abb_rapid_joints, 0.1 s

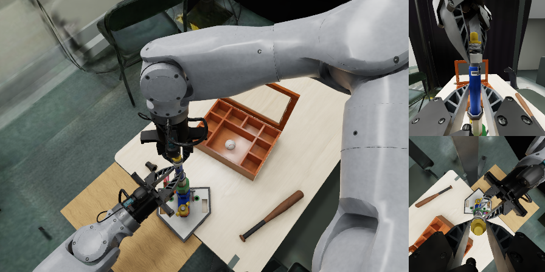R joints 21 -55 -33 -96 27 -16 71, 358 -93 281, -22 12 -97, 42 91 1, 24. L joints 53 -46 -5 -94 -46 -27 -12, 356 -88 219, 31 -95 0, -95 -31 -1, 20. Camera 91 -19 902, 41 -23 -88, -48 -88 0
T_ROB_R: MoveAbsJ [21.4,-55.4,-32.9,-95.9,26.5,-16.3,71.2], vmax, fine, tool0;
T_ROB_R: g_MoveTo 23.7;
T_ROB_L: MoveAbsJ [53.2,-46.4,-5.4,-94.2,-45.8,-26.7,-12.2], vmax, fine, tool0;
T_ROB_L: g_MoveTo 20.0;

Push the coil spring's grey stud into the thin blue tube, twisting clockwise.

T_ROB_R: MoveAbsJ [21.0,-55.5,-33.1,-95.9,26.1,-16.3,70.7], vmax, fine, tool0;
T_ROB_R: g_MoveTo 0.0;
T_ROB_L: g_MoveTo 0.0;
